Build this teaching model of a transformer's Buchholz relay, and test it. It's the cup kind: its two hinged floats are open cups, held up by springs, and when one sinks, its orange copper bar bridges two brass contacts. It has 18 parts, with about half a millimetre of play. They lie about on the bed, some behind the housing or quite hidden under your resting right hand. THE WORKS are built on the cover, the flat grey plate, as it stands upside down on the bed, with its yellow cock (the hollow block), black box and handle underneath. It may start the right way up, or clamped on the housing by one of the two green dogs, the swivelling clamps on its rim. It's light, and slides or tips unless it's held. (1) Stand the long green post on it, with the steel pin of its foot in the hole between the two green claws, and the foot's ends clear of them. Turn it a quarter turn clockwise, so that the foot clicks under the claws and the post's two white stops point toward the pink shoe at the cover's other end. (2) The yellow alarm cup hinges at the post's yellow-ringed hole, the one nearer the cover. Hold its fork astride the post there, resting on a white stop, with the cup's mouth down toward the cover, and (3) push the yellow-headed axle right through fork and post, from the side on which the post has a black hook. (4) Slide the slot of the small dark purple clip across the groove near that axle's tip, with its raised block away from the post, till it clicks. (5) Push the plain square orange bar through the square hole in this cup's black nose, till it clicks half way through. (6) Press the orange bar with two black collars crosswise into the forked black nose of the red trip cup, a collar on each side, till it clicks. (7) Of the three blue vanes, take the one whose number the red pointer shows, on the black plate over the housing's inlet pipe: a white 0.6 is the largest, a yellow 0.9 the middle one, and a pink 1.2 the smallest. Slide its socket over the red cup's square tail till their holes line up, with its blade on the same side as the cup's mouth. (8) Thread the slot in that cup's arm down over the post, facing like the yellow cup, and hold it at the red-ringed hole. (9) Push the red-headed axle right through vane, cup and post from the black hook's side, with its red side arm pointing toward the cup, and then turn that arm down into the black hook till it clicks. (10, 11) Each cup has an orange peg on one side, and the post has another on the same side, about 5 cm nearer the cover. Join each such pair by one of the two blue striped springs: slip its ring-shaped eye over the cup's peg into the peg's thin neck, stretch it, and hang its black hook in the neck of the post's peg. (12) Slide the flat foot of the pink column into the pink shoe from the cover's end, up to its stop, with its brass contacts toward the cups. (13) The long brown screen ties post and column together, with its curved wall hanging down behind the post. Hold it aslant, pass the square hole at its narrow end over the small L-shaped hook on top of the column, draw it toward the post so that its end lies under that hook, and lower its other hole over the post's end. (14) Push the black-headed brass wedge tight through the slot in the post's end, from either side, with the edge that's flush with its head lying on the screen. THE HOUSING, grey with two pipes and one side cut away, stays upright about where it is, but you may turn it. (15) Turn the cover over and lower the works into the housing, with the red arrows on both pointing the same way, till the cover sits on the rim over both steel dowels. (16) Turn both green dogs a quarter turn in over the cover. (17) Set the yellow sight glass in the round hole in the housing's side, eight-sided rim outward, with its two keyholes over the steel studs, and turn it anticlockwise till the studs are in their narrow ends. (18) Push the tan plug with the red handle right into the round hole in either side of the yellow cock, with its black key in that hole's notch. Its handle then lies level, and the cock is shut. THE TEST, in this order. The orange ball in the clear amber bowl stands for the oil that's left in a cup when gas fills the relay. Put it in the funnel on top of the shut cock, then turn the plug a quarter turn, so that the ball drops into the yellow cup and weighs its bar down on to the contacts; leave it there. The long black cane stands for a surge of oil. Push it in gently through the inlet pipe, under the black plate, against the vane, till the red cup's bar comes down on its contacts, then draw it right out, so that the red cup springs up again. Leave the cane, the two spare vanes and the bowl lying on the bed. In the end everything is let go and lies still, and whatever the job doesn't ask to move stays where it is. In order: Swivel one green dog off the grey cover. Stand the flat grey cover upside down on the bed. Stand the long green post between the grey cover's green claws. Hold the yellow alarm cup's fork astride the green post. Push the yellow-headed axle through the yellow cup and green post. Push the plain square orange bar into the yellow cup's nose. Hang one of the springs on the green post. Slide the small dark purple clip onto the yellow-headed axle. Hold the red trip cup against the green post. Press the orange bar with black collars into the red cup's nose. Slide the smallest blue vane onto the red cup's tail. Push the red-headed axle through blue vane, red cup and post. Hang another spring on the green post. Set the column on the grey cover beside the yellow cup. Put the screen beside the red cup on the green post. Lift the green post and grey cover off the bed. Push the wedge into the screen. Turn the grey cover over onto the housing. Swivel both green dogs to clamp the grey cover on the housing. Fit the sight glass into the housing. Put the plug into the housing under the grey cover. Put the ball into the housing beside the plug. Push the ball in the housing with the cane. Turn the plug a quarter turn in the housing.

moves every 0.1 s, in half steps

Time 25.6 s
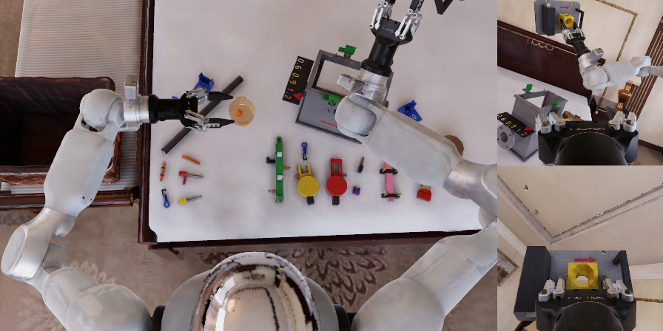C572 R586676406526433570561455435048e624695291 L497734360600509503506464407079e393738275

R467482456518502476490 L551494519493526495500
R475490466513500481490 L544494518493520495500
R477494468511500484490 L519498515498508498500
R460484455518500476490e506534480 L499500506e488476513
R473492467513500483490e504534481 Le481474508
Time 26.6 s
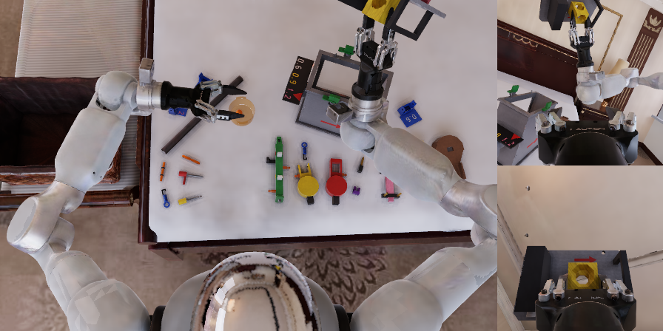C572 R567673385494413549544453423048e626708284 L503733362599506492495461408079e396732286

R467518466508502480490 L498504500
R460516463510500478490
R451516457513498473490e506528476
R459514465510498480490e503536473
R472526471507502482490 Le490484502
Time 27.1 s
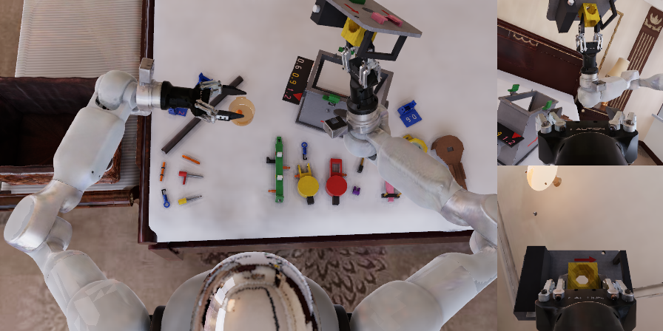C572 R556677376476412540535453419048e628712280 L503733362599507491495461408079e395730287

R458536463509502476490 Le488482502
R461536467508500476490e504520481
R462540471508500476490e504526477
R466544470508502476490
R464546472506502478490
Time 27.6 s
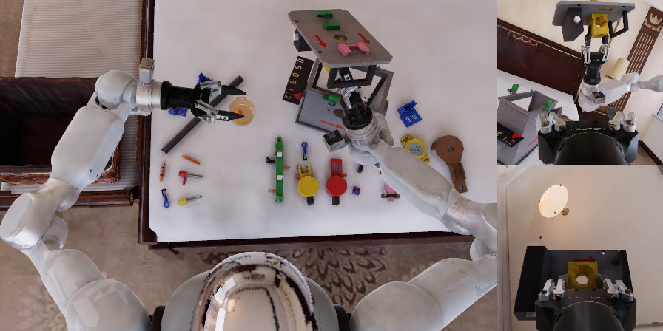C572 R545686367457416533524454415048e629714276 L503733362599507491495461408079e394728287

R460546471506500476490
R455550468507498474490e504514481 Le492488502
R460544471506500476490e504518477 Le490486502
R469550476504502477490
R468554472505500475490
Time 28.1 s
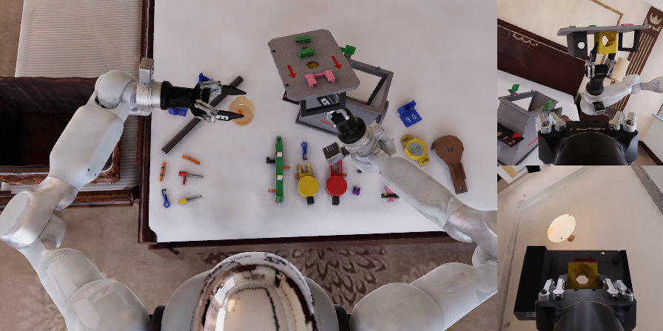C572 R534698359439426528515455412048e630716272 L503733362599507491495461408079e393727288

R468556474505500475490
R471560477506500476490e505510483
R475564476504500477490e504514479
R480570482502502477490
R487544488501502485490
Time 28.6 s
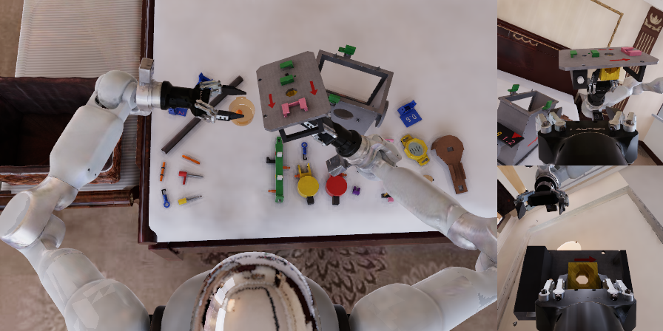C572 R528713353425439525506457410048e631716269 L503733362599507491495461408079e393726288

R487544488501500484490 Le494488501
R480560482502500477490 Le492488502
R480564480504500477490e505506483
R485542485501500485490e501512484
R490534492500502490490
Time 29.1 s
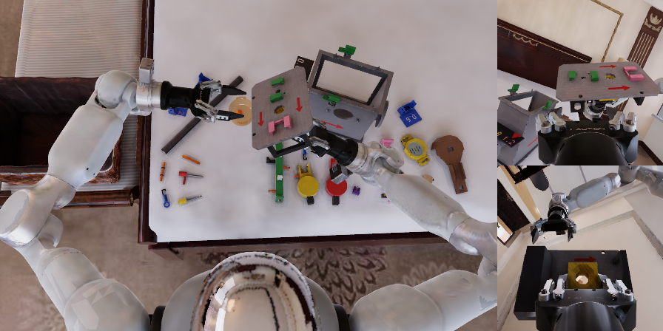C572 R523725349416451523499458409048e632717267 L503733362599507491495461408079e393725288

R487534488502500487490
R489532488502500487490
R490526492500500490490
R493520493501500494490
R493516493501500496490e498512490
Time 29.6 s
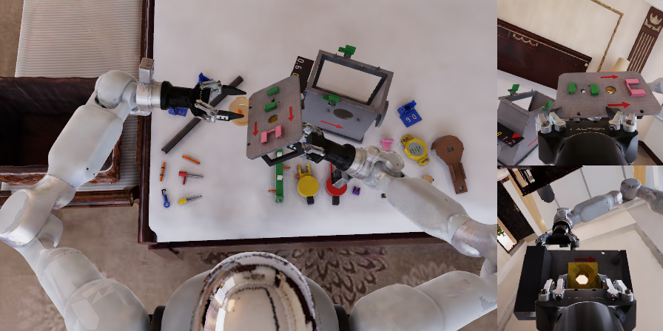C572 R521732346412459523495460409048e633716266 L503733362599507491495461408079e393725288

R495516495501500494490e500512490
R495514497
R493512495501500496490
R493514495 Le494490501
R495508497 Le494488501
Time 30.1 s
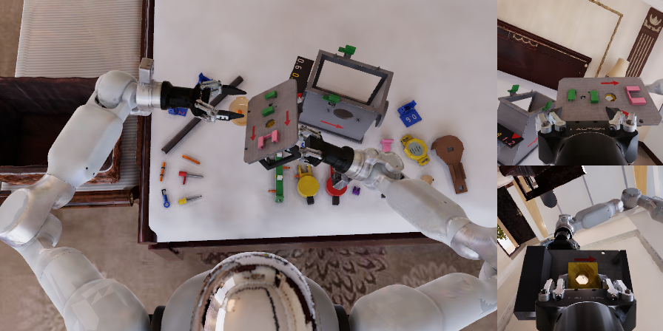C572 R520735345410462522494461408048e633717265 L503733362599507491495461408079e392724288

R498506498
R498504498
R498504498
R498502498
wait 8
L518496500500498502500
L537492501
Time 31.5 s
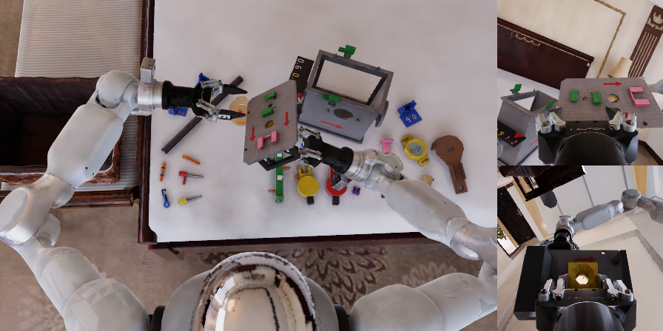C572 R520735345410462523494461408048e632718265 L505733363599508493497461408079e392724289

L531490494
L529490494
L528494498
L530492496500500500500
L524496495
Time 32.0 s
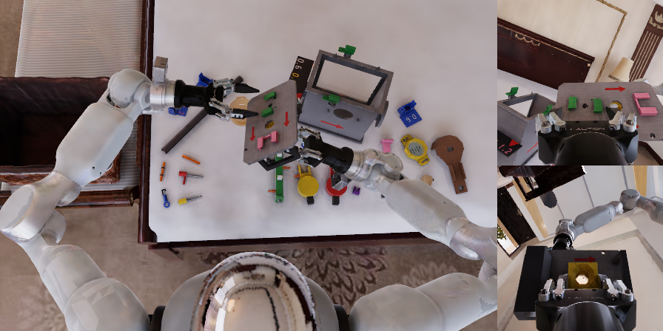C572 R520735345410462523494461408048e632718265 L512731363599508493497462408079e394724290

L521498494
L519498494
L517500495
L511502496
L513502495
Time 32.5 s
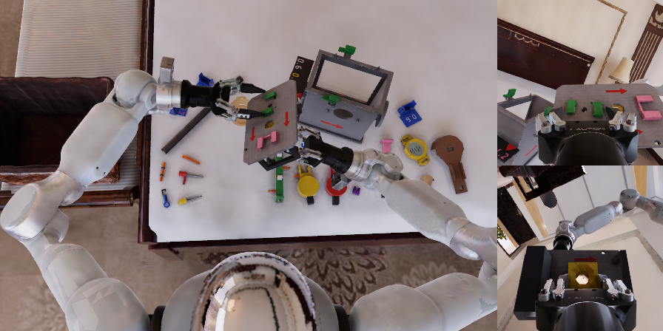C572 R520735345410462523494461408048e632718265 L515731363599508494497462408079e395725291

L515504495
L513502493
L507502495498500500460
L504502497498500500460
L502502498498502500460
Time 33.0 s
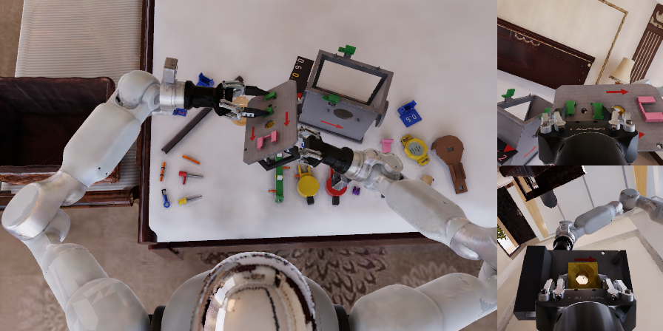C572 R520735345410462523494460408048e632718265 L517731362599508494497462408066e396725292

L502502498500502500460
L502502498500500500460
L501502496500500500460
L501502496
hold
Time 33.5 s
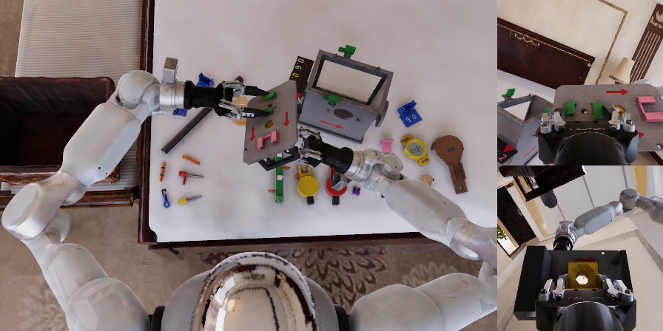C572 R520735345410462523494460408048e632718265 L517731362599508494497462408066e396725292

hold
hold
R500500500500500498514
R500500500500500498511
R500500500500500498509
R503504504 L500496502
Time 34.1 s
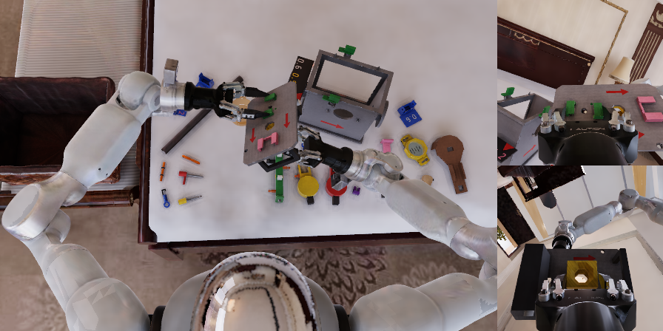C572 R519735345410462522494461408057e633717265 L517732362599509493497461408066e396726291

R503504504 L500496502
R503504504 L500496502
R503504504 L498496502
R503504504 L498496502
R502504502 L498496502
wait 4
R520510496
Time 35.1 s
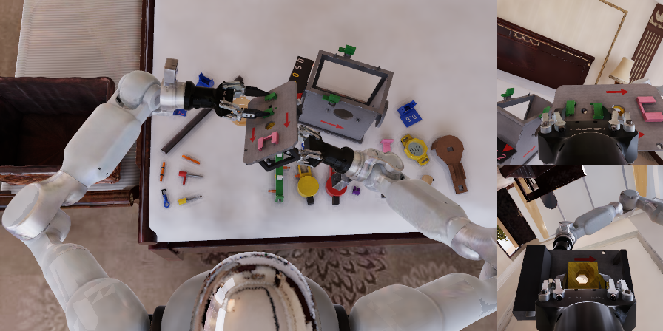C572 R520735345410463522494461408057e633717264 L517731362599508493497461408066e396726291

R541518492
R553524491
R553524490
R551522490
R553522490e503508475
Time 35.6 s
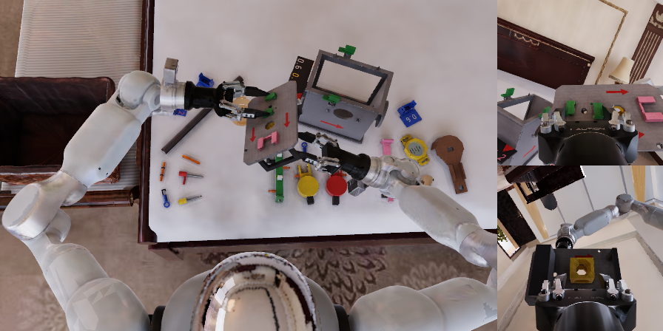C572 R532740342410463522494460408057e635715260 L517731362599508493497461408066e396726291

R553520491e503512475
R553522491
R530526498495506493500 L492530500505502507490
R507530505489508486500 L483560497509504515490
R494528499484508483500 L477574498512502518490
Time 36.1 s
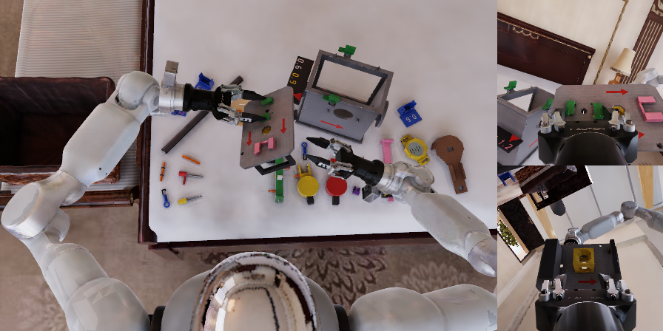C572 R540747342409471528487456411057e637714255 L515739362599515492498466406066e396725292

R493516497490504490500 L485548499508502511490
R495514497492504489480 L485548499508502511490
R492522502489508484480 L484562499511504514490
R494524499486508482485 L479574496512504518490
R493512497490504490495 L485550499508502511490
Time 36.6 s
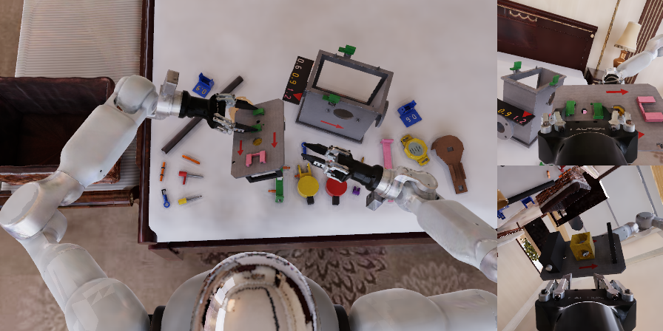C572 R539753342408486536475450417038e640707251 L510753361596527492499474403066e395724291

R494514499490504490500 L485548499508502511490
R492522502489506486500 L483564497511504516490
R492524500487508484500 L479574496512504518490
R493514497492506489500 L485546499508502511490e501510496
R493514497492504489500 L485548499508502511490e503512493
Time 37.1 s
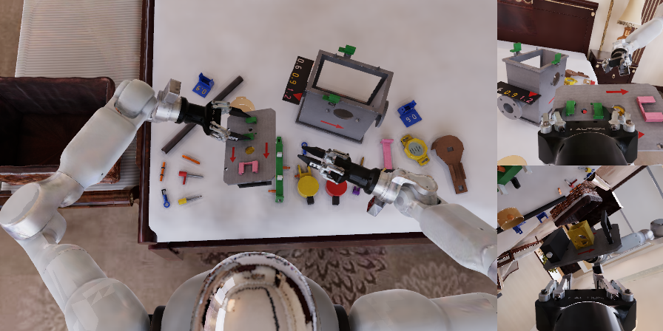C572 R538759342409501542464446424037e641703248 L506767361592539492499483401066e394724291

R494522501487506484500 L483562497509502515490
R492522500486508482500 L481576496511504516490
R491510498492504489500 L487552494508502511490
R491512498492504489500 L487552494506502511490
R495522503489508486500 L483564495511504514490
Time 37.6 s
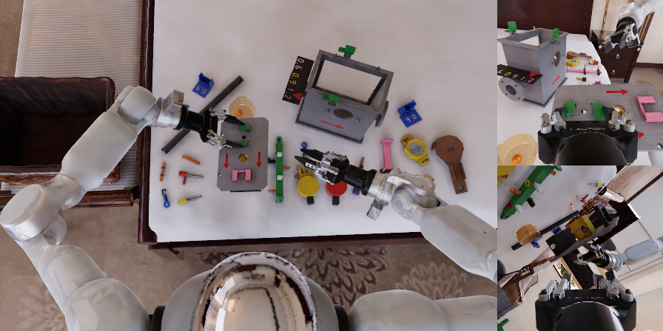C572 R537765343414518547452444433037e642699246 L502781361586551494498492400066e394725290

R490524500487508484500 L481576496512504518490
R491514498490504490500 L489552494506502511490
R491512498492504489500 L488550492508504511490
R494520501489508484500 L483564495511504516490
R490522500487508484500 L480576494512504518490e504518491
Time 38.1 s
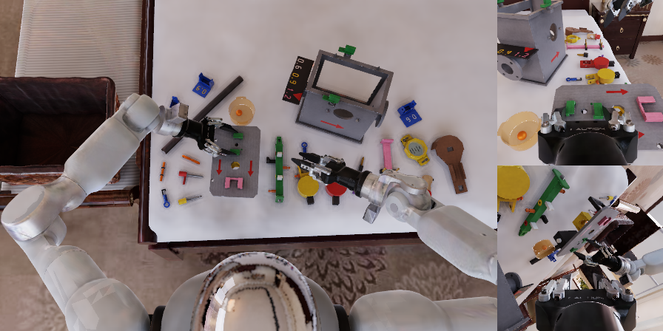C572 R537772343421535550439444443037e642697246 L497796361578563498496501400066e395726290

R490508500492504491500 L490550492506502511490e504518491
R489516504489506486500 L501518494
R489532506481512477500 L504502497
R480532504479512476500 L502502500
R478530502479510476500e490538522
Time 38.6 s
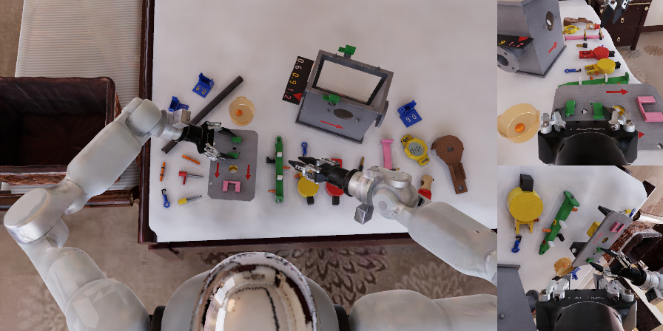C572 R537782344435558550424450459037e642699249 L496800360576565498496502400066e395728289

R478530504481510475500e486548531
R476532505481512475500 L504502497
R476536503478512474500 L504502497
R475530507479512476500
R475532509481512475500
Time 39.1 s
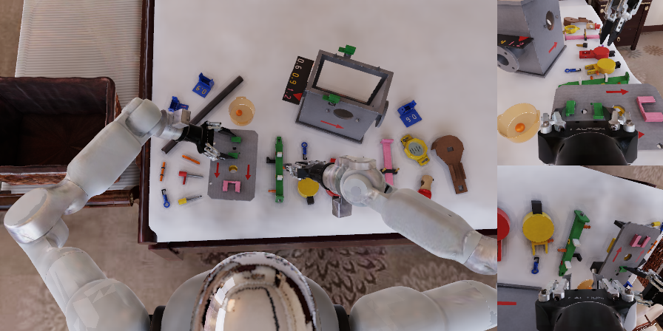C572 R535792344457579543410464477037e637711259 L496801360576565498496502400066e395728289

R478534511481512475500
R479538506479510476500
R481538508478512474500
R483520507487506486500
R481518508490504490500
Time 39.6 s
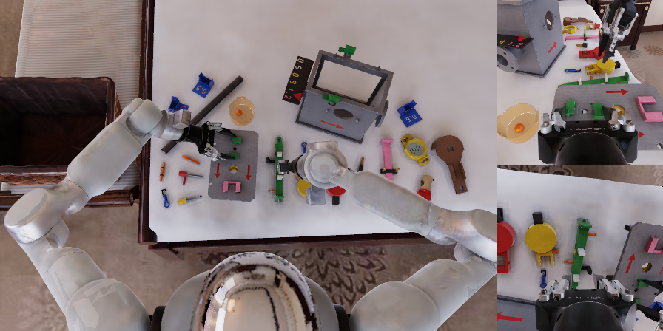C572 R533801345481593531402483492037e624723277 L496801360576565498496502400066e395728289

R493526504487508484500e458508557
R482526503487508484500e453504562
R491512508494504491500
R491510506495504493500
R494512501492504491500
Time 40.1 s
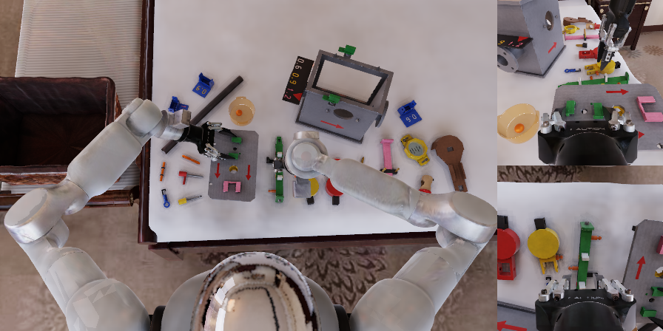C572 R532806346493597523400494499037e616724287 L496801360576565498496502400066e395728289

R488514502492504491500e473488540
R493514504494504491500e476480542
R497512507494504491500
R495512503492504491500
R495508503497502495500
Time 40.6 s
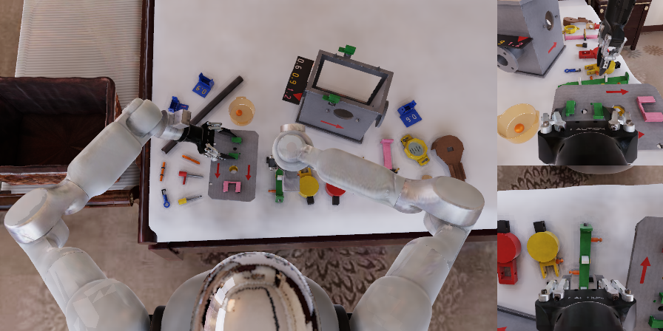C572 R532809346502599517400501502037e610722295 L496801360576565498496502400066e395728289

R492502502e493488514
R496500501e500486510
R496498501
R496498499
R496498499
R496498499
R496500499
R496500499
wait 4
R495522497498502502500 L500512500
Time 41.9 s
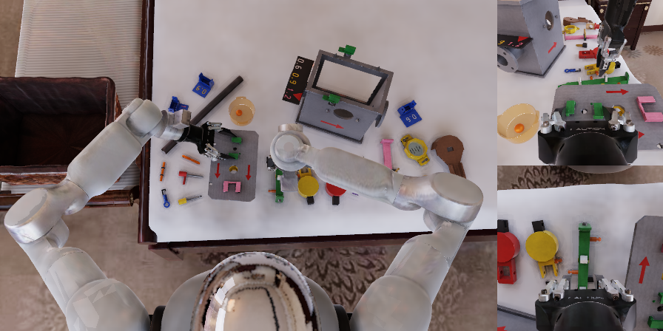C572 R531810347502598517400501502037e610721296 L496801360576565498496502400066e395728289

R495540495 L500520500
R502536491 L498520500
R501530494500502500500e495496507 L496516503
R500530500e494492509 L496514503
R504528501 L498514500
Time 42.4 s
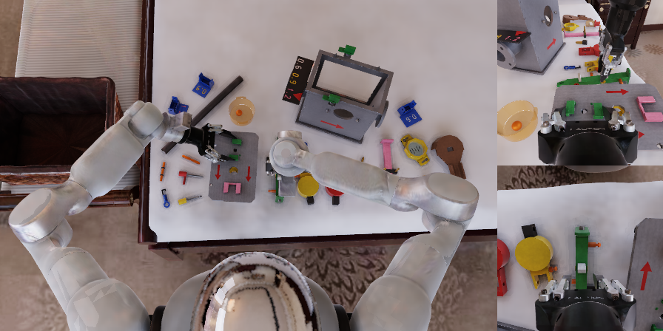C572 R530818345501599517400500504037e609722296 L496805360576565498496502400066e396729289

R502516502 L498508500
R500514502 L498506500
R500516502 L498506502
R502518502 L498506502
R500516502e494494509 L498506500
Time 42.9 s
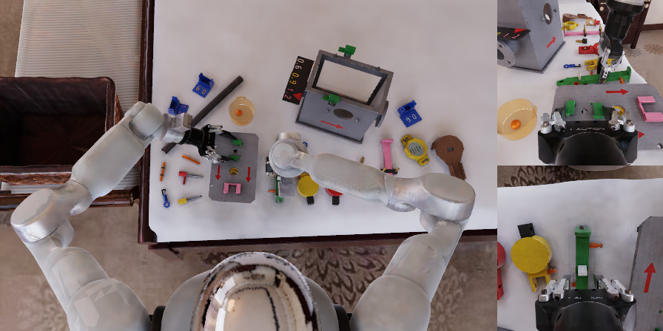C572 R530822346501599517400500504037e608723297 L496806360576565498496502400066e397730289

R500516502e494492509 L498504500
R503514504
R503508504500502500463
R502504502500502500463
R500502500498500500474
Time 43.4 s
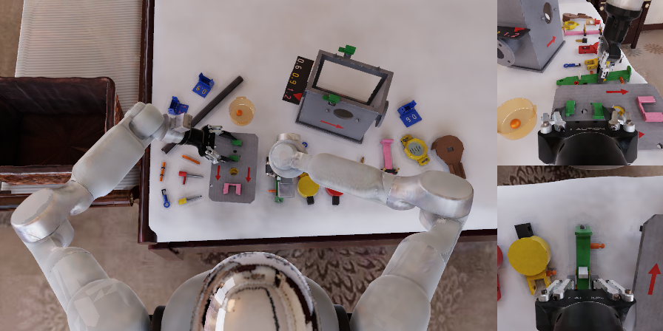C572 R530824346501599517400500504024e607722298 L496807360576565498496502400066e397730289

R500500500498500500477
R500500500500500500477
R500500500500500500477
hold
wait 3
L500500500500500500514
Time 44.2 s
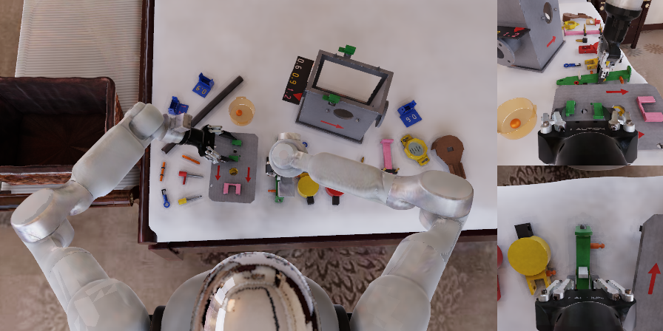C572 R530824346501599517400500505024e607722298 L496807360576565498496502400066e397730289

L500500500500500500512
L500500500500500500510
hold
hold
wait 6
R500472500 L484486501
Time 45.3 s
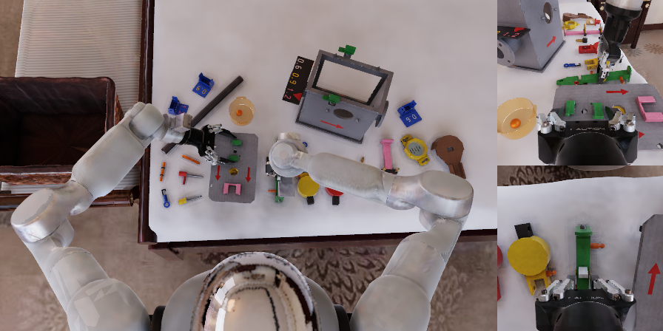C572 R530823346501599516400500505024e608721297 L496806360576565498496502400077e397730289

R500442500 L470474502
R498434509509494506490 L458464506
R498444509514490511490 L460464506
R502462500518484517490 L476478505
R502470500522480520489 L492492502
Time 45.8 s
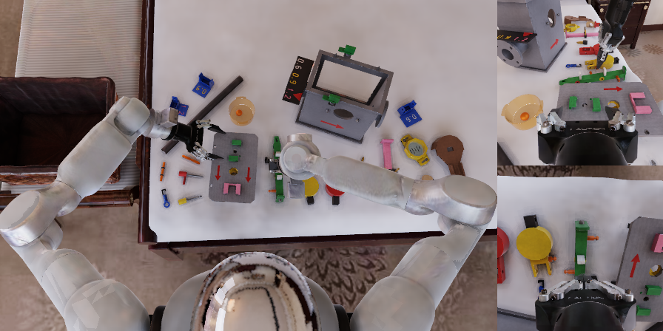C572 R530811348490596527401491495000e615717293 L488800361576565498496502400077e393726287

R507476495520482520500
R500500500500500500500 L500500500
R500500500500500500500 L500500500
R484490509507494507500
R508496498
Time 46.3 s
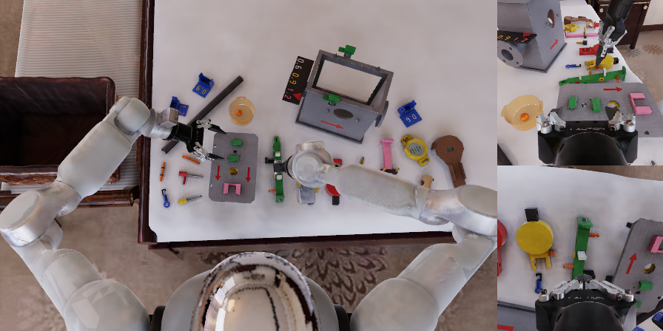C572 R530809348483593531402486490000e620715288 L489800360576565498496502400077e393726287

hold
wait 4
R499508494493504493537
R500514492487508486537
R493514497487506486530
R496508501493504493511
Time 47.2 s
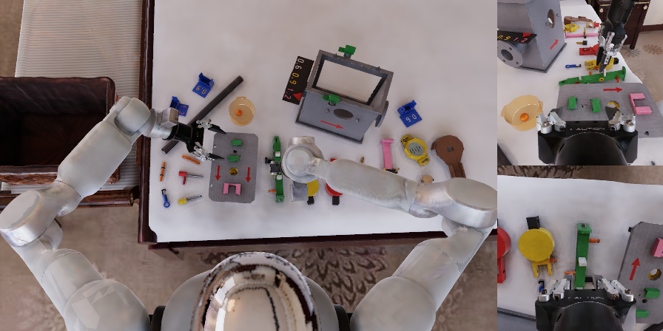C572 R530811346491597525400492495035e616716293 L489800360576565498496502400077e393726287

R498508500493504493500
R501510496490506490500
R495512497489506488500
R498512498490506490500
R496506501495502495500
